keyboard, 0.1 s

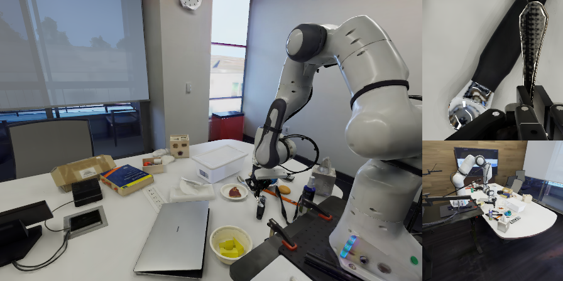R 238 581 841, -1 100 1, -99 -1 -17, 10. Camera 657, 1 35 94, 100 -3 0

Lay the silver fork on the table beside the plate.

> a15 s2 q7 x10
